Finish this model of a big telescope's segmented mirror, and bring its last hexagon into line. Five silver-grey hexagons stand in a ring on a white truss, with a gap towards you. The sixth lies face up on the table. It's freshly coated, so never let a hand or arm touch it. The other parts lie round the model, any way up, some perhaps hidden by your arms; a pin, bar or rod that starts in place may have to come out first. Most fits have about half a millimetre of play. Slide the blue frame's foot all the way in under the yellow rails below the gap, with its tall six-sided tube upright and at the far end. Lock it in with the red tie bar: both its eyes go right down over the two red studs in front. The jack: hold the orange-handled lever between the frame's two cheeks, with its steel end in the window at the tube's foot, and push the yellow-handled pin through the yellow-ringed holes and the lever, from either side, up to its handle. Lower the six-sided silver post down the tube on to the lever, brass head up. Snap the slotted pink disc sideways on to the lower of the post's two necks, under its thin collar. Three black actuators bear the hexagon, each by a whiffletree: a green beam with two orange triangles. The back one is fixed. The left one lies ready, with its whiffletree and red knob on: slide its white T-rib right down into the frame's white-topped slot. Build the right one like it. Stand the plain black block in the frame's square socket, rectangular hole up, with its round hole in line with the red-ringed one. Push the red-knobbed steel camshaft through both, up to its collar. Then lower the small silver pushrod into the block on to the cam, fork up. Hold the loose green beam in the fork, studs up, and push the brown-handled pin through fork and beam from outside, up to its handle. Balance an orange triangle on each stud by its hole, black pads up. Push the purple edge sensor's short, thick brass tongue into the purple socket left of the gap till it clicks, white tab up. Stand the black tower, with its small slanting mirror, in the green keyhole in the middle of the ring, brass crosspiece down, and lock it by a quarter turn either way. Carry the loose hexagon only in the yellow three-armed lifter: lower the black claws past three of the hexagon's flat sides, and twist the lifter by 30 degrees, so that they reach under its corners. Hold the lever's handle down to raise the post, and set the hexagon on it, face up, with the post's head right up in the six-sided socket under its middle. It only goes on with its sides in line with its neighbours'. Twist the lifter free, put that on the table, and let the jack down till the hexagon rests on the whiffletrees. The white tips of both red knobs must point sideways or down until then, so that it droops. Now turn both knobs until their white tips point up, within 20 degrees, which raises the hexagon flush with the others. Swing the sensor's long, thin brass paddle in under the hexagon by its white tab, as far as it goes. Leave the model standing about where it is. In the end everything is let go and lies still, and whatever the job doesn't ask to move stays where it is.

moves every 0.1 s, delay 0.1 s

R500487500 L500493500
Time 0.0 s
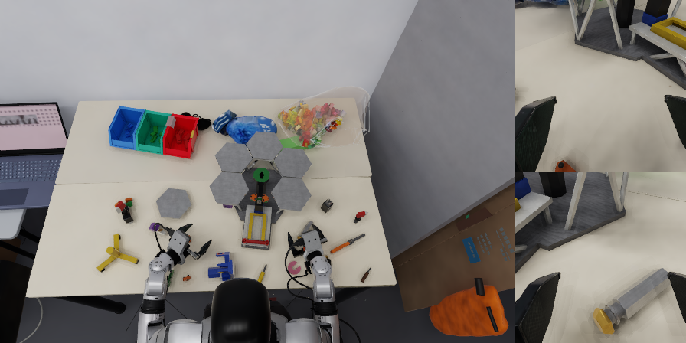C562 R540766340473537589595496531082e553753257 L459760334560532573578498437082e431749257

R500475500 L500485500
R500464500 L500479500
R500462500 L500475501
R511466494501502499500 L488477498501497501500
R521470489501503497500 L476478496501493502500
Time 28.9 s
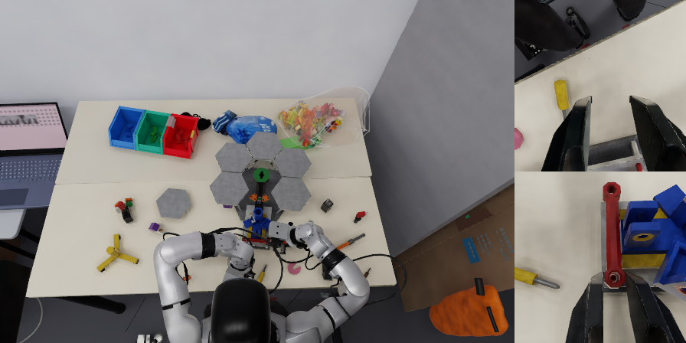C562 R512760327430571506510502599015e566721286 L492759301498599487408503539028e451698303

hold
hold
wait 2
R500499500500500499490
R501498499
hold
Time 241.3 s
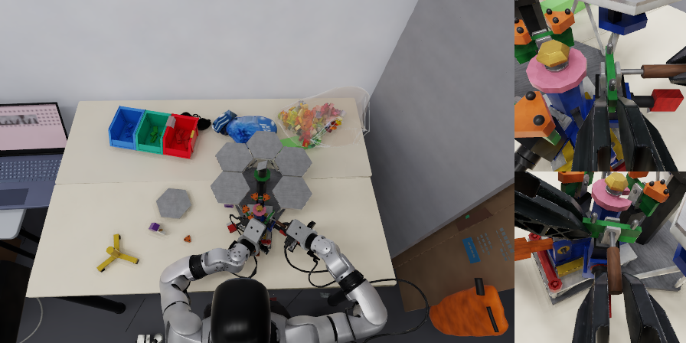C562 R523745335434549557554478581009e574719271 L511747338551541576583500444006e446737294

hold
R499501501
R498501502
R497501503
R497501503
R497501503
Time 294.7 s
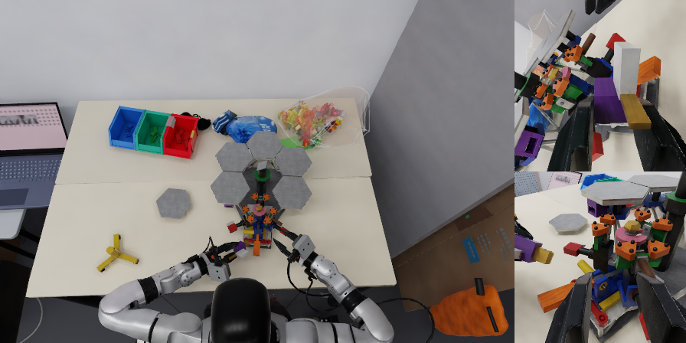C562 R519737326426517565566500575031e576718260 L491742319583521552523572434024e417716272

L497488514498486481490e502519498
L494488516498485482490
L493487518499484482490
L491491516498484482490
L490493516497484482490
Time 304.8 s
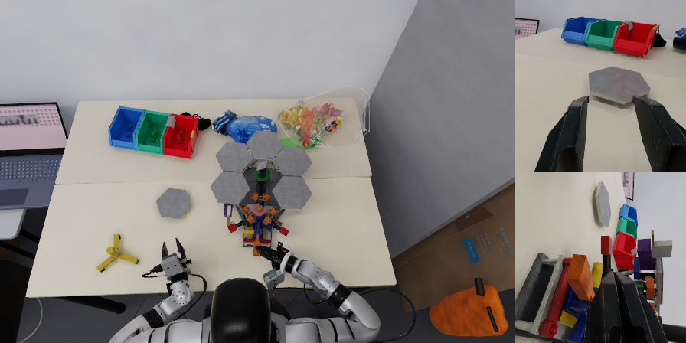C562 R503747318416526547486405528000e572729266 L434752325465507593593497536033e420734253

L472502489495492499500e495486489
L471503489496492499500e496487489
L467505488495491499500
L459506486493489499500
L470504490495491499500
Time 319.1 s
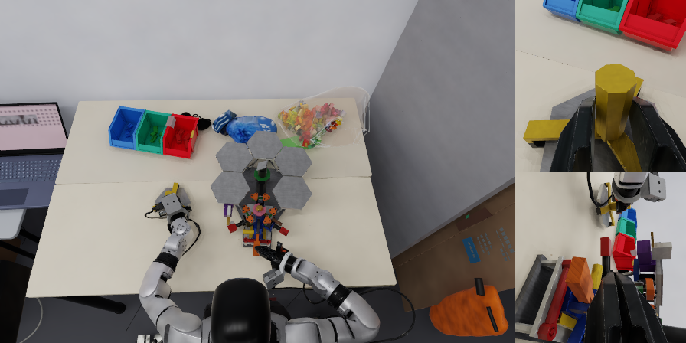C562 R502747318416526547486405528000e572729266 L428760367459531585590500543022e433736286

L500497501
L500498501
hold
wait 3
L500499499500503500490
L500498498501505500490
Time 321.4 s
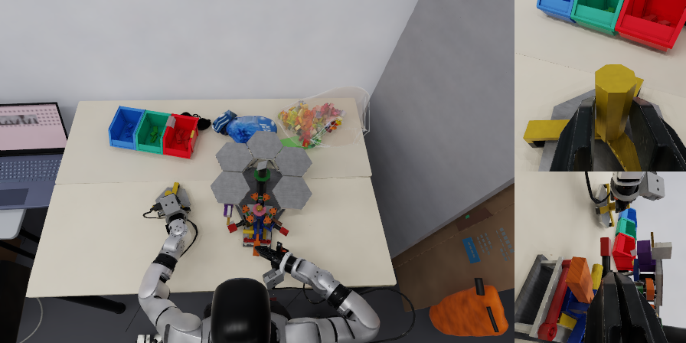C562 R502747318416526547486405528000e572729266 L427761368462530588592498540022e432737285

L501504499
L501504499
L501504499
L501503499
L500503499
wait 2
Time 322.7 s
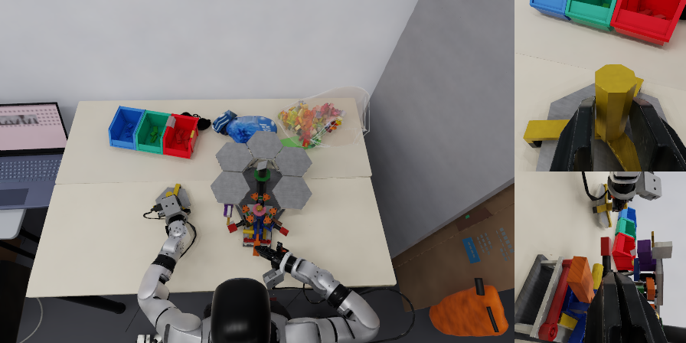C562 R502747319416526547487405528000e572730266 L428762367467531589594500535022e432737284

R500510499 L501499500500510500490
R501510499 L501499500500510500490
R501510499 L501499500500510500490
R501510498 L500499500500510500490
R500511498 L498499500500509500490
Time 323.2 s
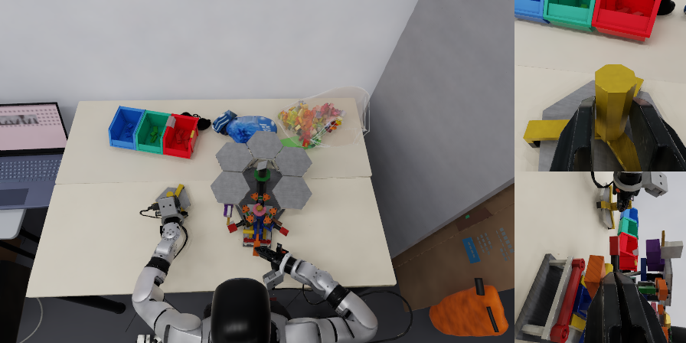C562 R502751319416525547487405528000e571731266 L429762368481531593598500520022e429735282

R500511498 L497499500501509500490
R500511499 L498499500500509500490
R501511498 L497499500500509501490
R501512498 L498499500500509501490
R501511498 L498499500500509500490
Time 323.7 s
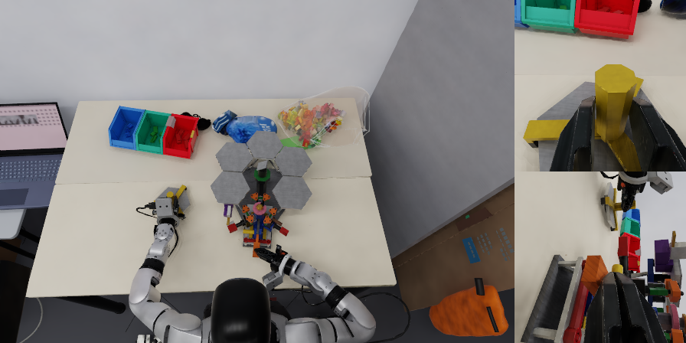C562 R502754318416525547487405527000e570733266 L430763368496530595600500505022e428734282

R501512498 L498499500500509500490
R501511498 L498499500500510500490
R501509498 L499499500500510500490
R500507498 L498499500500509500490
R500505498 L497499500500505500490
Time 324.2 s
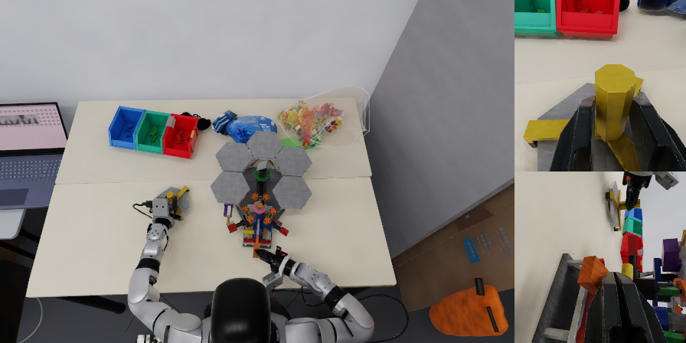C562 R502757318416525548487405527000e570734266 L430763368510530595599500489022e427733282

R500504498 L496499500
R500503498 L497499500
R500503498 L498499501
R500503498 L497499501
R501503498 L497499501
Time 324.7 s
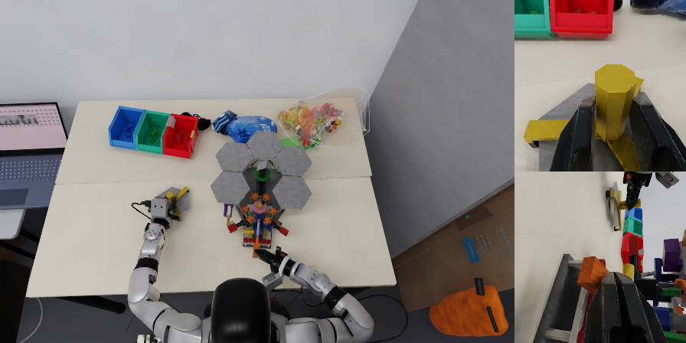C562 R502757318416525548487405527000e570734266 L430763367514530594599500486022e427733282

R500503498 L498499500
R500503499
R500502499
hold
L499498499
L498497497
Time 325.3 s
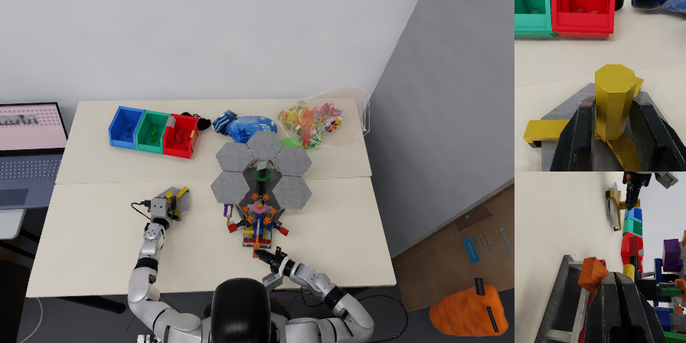C562 R502757318415525547488405527000e570734266 L429762367514530594599500486022e427733282

L499498497
L499500498
L499500500500502500490
L499500500500504500490
L499500500500506500490
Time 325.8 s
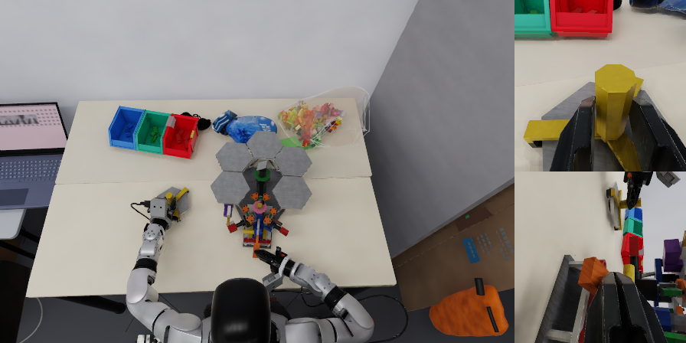C562 R502757318415525547488405527000e570734266 L429762367515531594599500484022e427732282

L501499500500507500490
L502499501500508500490
L502500501500508501490
L501500500501508501490
L500501499501507501490
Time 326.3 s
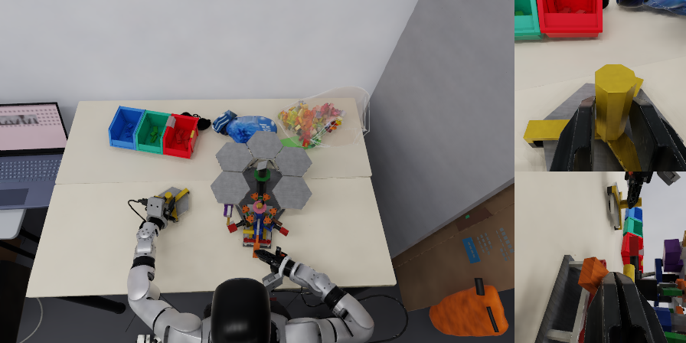C562 R502757318416525547487405527000e570734266 L429762367525531592597499474022e428732284

L500500500501507501490
L501501500500507501490
L502502500500508501490
L501502499500508501490
L499502499500505501490
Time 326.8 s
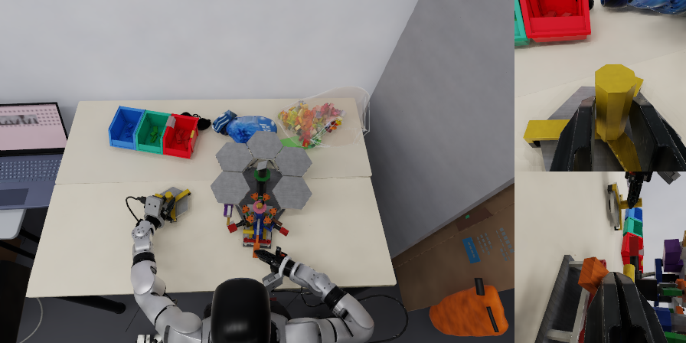C562 R502757318416525547487405527000e570734266 L430762367535530589593499464022e431731288

L496502498
L499502498
L501501499
L502500500
hold
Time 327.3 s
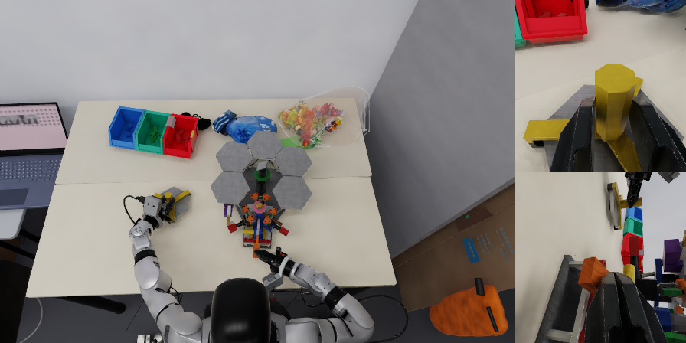C562 R502757318416525547487405527000e570734266 L430762367538530588592499461022e434731291

hold
hold
hold
hold
L500498500
L500496500
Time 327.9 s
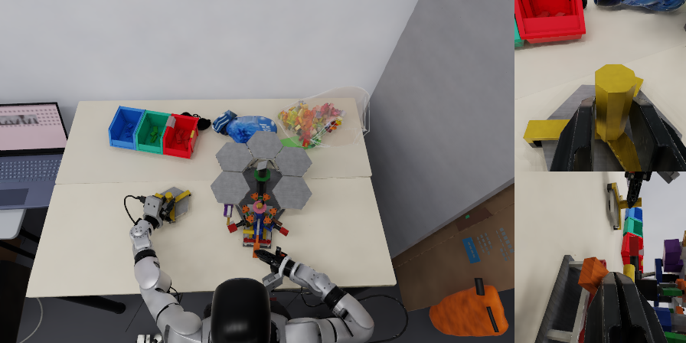C562 R502757318416525547487405527000e570734266 L430762367538531587592500460022e434731291

L501496500
L501494501
L497480501501501499490
L492466500501503499490
L495458499501505498490
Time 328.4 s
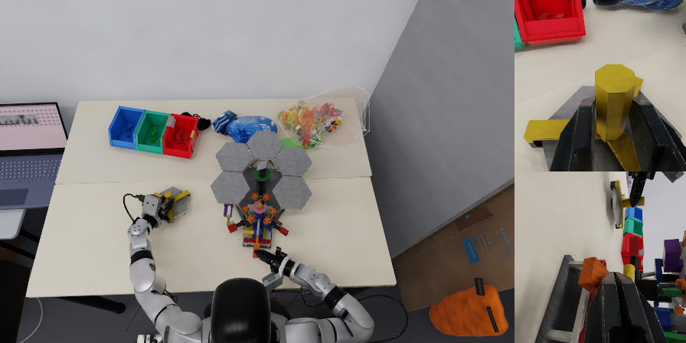C562 R502757318416525547487405527000e570734266 L428759366538533586591501459022e430729288

L498454499501506497490
L506453498502507497490
L511454497502507497490
L518456495502508497490
L523456495502508497490
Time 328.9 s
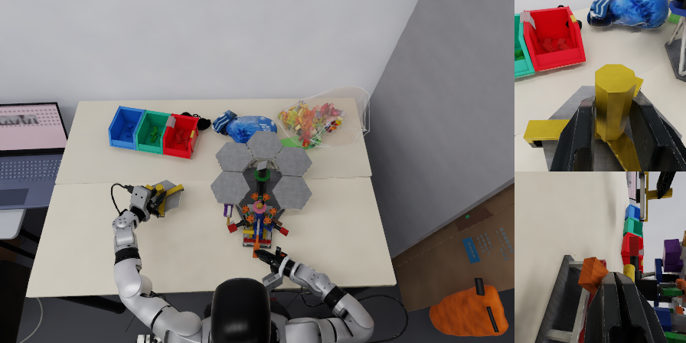C562 R502757318416525547487405527000e570734266 L427742364545534583588501452022e424720285

L528458494502508496490
L529458494502506497490
L534461494502507496490
L536463493503507497490
L538466492503507497490
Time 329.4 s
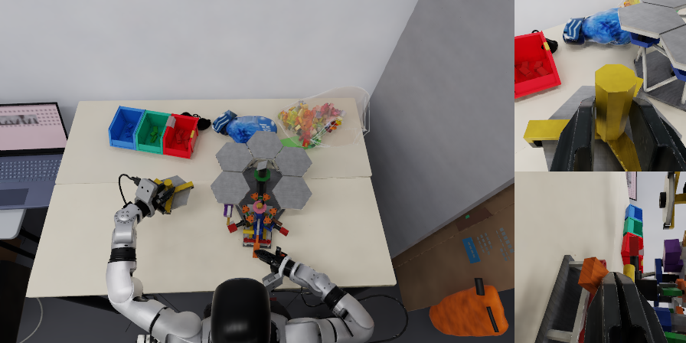C562 R502757318416525547487405527000e570734266 L439728362554534577582500443022e422713282

L539467492503506497490
L527475495503504497490
L527476495503504497490
L530475494503504497490
L525477495504504497490
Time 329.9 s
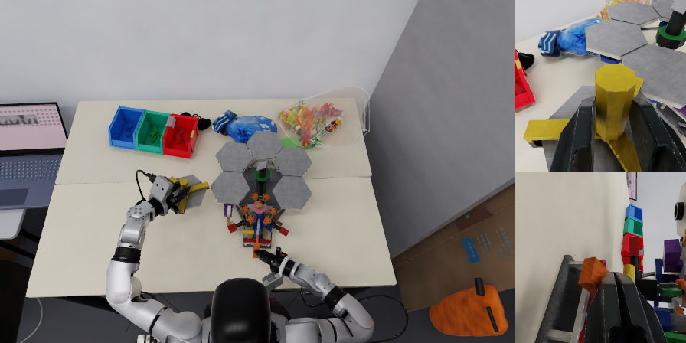C562 R502757318416525547487405527000e570734266 L452721359559535573578500437022e422710282

L529478494503505496490
L533478494503505497490
L528479495503504496490
L529480494503504497490
L533481494503505497490
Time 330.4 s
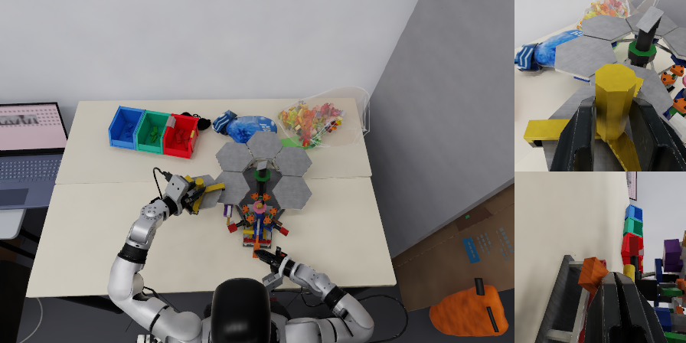C562 R502757318416525547487405527000e570734266 L463717357563535569574500433022e423709285

L529481494503505497490e507504510
L530482494503505496490e509504511
L532483494503504497490
L525485495503503498490
L528483493503505497490
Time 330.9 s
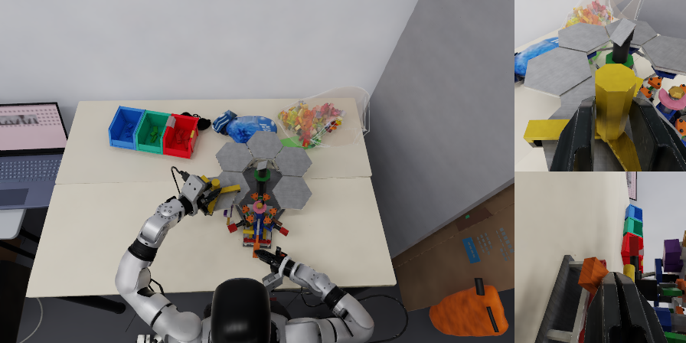C562 R502757318416525547487405527000e570734266 L476714355568535565569500428022e426710289

L533484493503505497490
L528485494503505496490
L529487494502505496490
L533489493502505497490
L528489494502505497490
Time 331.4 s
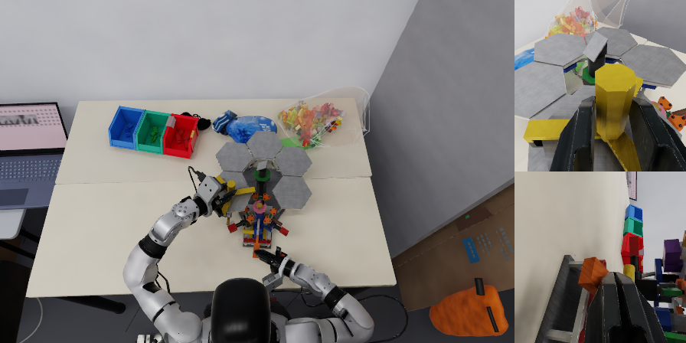C562 R502757318416525547487405527000e570734266 L488713353572534561565500424022e430710293

L528491494502505497490
L528492495502506497490
L528491494502506497490
L523493496502506497490
L519494498503505497490
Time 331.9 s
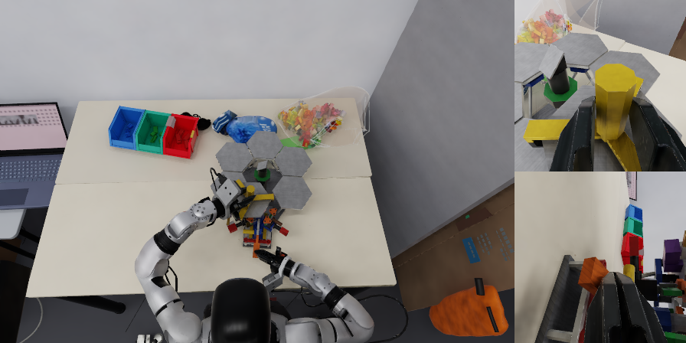C562 R502757318416525547487405527000e570734266 L501714349577534554557499418022e436711298

L518495498503505497490
L515493498503505496490
L511491500503503496490
L508493500503503497490
L505496500502502497490
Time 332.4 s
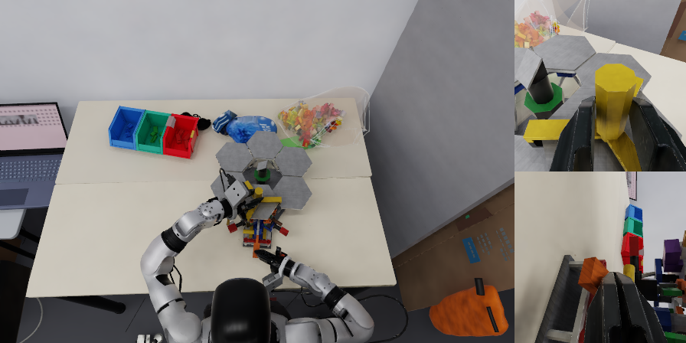C562 R502757318415525547487405527000e570734266 L506716349580534549552499415022e439712299

L505497500502503497490
L505498500502503496490
L505498500502503496490
L504495501502502497490
L504492500502501497490
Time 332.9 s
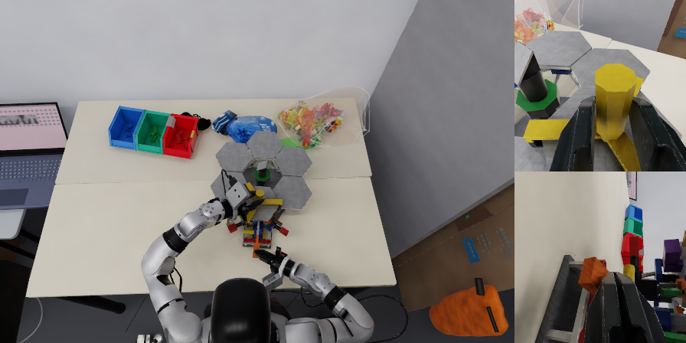C562 R502757318415525547487405527000e570734266 L507719349582534547550499413022e439714299

L503491500502500497490
L503489500503500497490
L503489500502501497490
L503489500502501497490
L502490501502500497490
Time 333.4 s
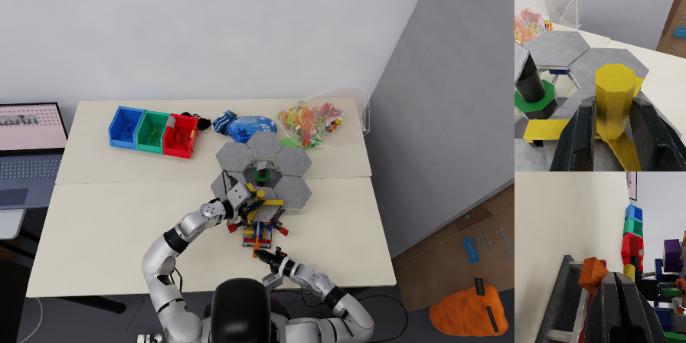C562 R502757318415525547487405527000e570734266 L507719349582533546549499413022e439714299

L502492500502500498490
L502495500
L501498500
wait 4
L499499500501500499490
L498500499
hold
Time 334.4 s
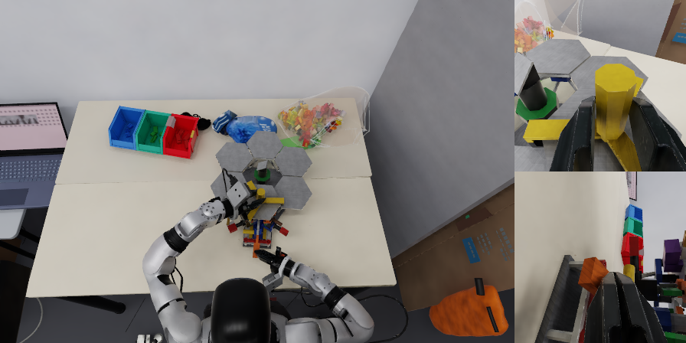C562 R502757318415525547487405527000e570734266 L508717349583530547549500413022e439714299

L497502500
L498503501
L498503501
L498505501
L499506501
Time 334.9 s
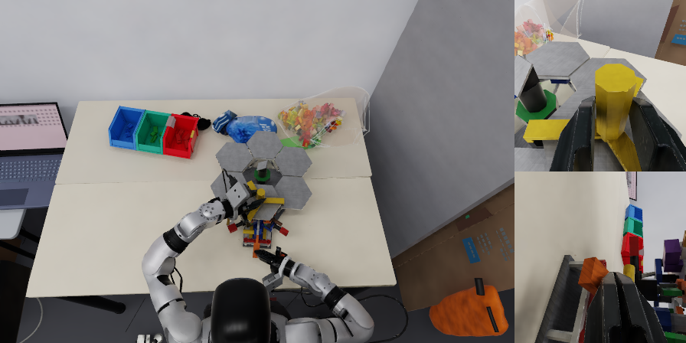C562 R502757318415525547487405527000e570734266 L508717349583529547549500413022e439714299

L499506500
L500505500
L501506499
L501506500
L501508499
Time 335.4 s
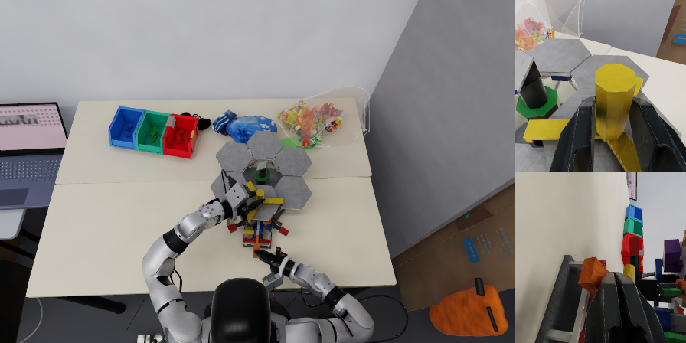C562 R502757318415525547487405527000e570734266 L507718349583529547549500413022e438715299

L501508499
L502508499
L502507499
L502508499
L502509499
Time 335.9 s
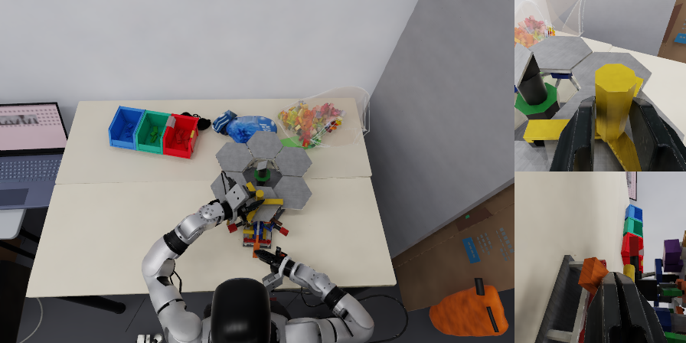C562 R502757318415525547487405527000e570734266 L507721349583529548550500413022e438717299

L502506499
L502504499
L502504499
L502503499
L501502499
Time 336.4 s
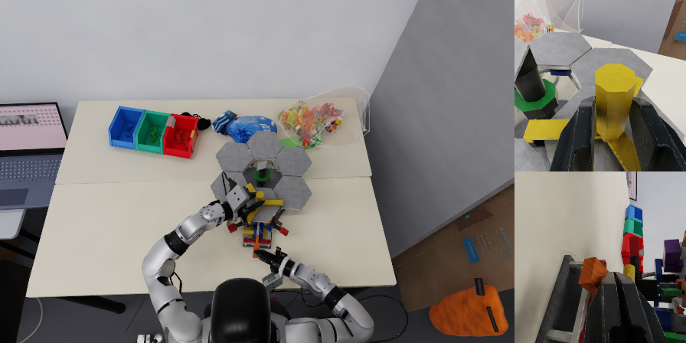C562 R502757318415525547487405527000e570734266 L507722349583529547549500413022e438717298

hold
hold
L501501499
L502502499
L502502499
L501502499
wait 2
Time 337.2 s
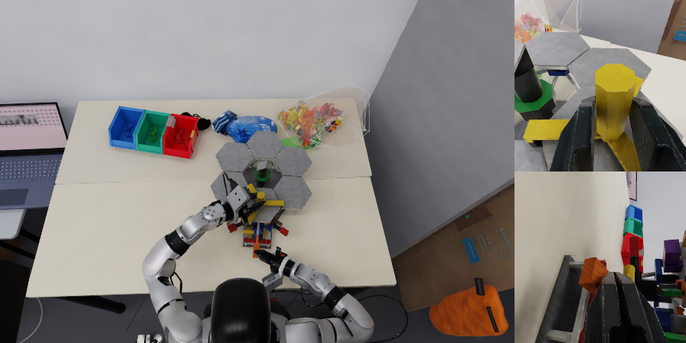C562 R502757318415525547487405527000e570734266 L508722349583529547549500413022e439718299

L500501500500497501490
L499501501500494501490
L499501501499492501490
L499500500499491499490
L500500499499491499490
L499499499499491499490
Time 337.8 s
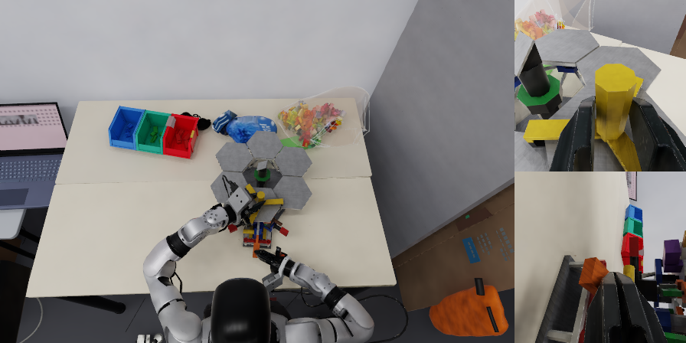C562 R502757318415525547487405527000e570734266 L508723349578530555558502418022e439719299

L500499499499492500490
L499500500499492500490
L499500500499492500490
L499501500499491500490
L499500500499491500490
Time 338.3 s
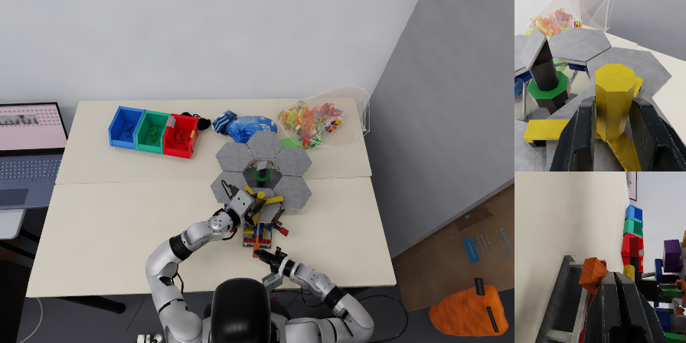C562 R502757318415525547487405527000e570734266 L507723350570529565568502427022e440720299

L499501500499492500490
L498501500499492500490
L499501499499492500490
L499501499499491500490
L499501499499491500490
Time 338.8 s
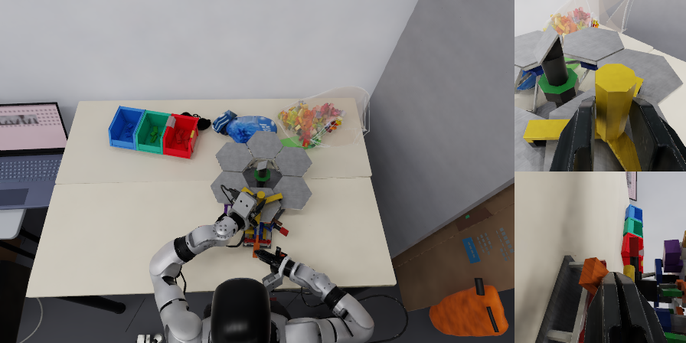C562 R502757318415525547487405527000e570734266 L507722350561529574577501436022e442722300

L498502500499492500490
L498501500499492500490
L499501500499494499490
hold
hold
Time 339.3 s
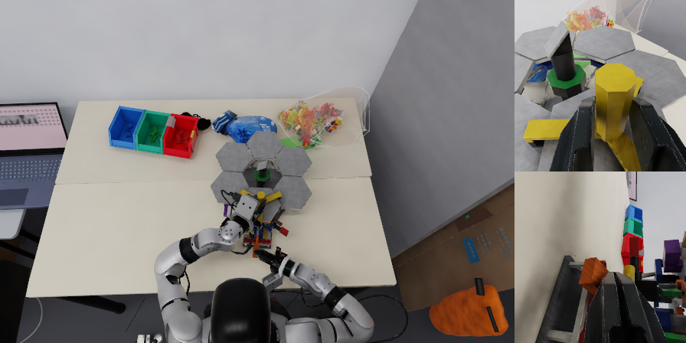C562 R502757318415525547487405527000e570734266 L507722350552529580584501445022e444723300

hold
hold
hold
L500500501498500501490
L500500502497499502490
L500499502498499502490
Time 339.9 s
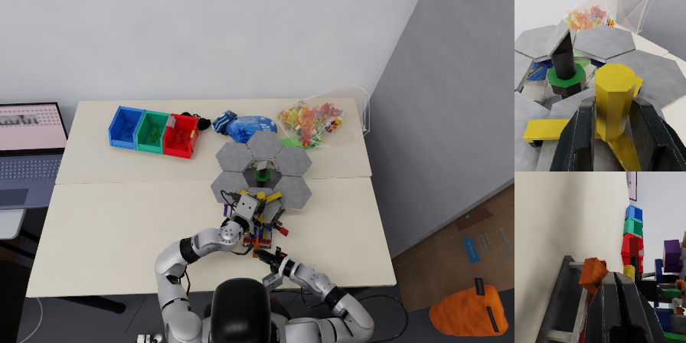C562 R502757318415525547487405527000e570734266 L507723350552530580584500446022e445723300

L500496501
L499495501
L500494501
L499494501
L499494501
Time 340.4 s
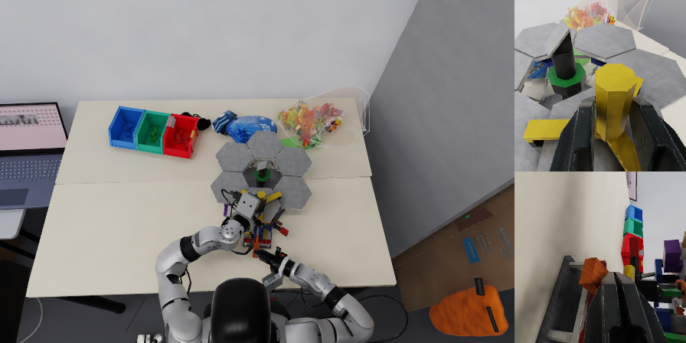C562 R502757318415525547487405527000e570734266 L507722350551532580584500446022e445722301

L499496500e504502501
L499497501e504503501
L499497502
L499499502
L499500502
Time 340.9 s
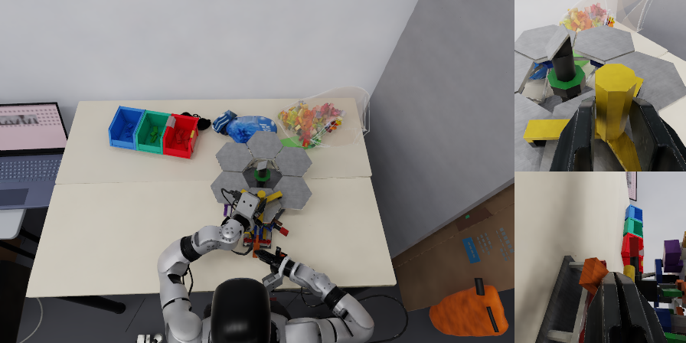C562 R502757318415525547487405527000e570734266 L507721350551532580584499446022e446722301

hold
hold
hold
hold
L500497500
